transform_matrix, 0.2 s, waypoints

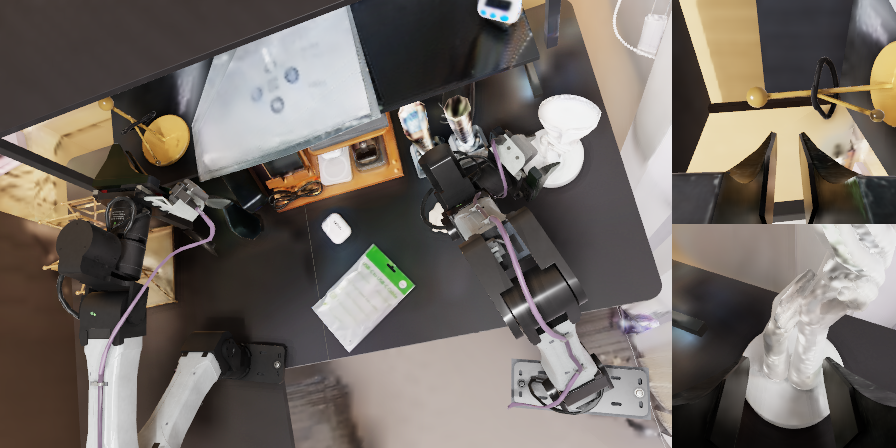R 392 -256 69, 62 -78 -13, -78 -62 -3, 61. L 302 358 377, 100 3 -9, -9 -1 -100, 18. Camera 20 -239 1083, 22 32 -92, 7 -95 -31
right matrix: 0.057 -0.783 0.619 0.392 -0.117 -0.621 -0.775 -0.256 0.991 -0.028 -0.127 0.069; gripper: 0.061
left matrix: 0.034 -0.092 0.995 0.302 -0.999 -0.006 0.034 0.358 0.003 -0.996 -0.093 0.377; gripper: 0.018

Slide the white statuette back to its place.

right matrix: 0.094 -0.795 0.600 0.386 -0.087 -0.607 -0.790 -0.267 0.992 0.022 -0.127 0.064; gripper: 0.033
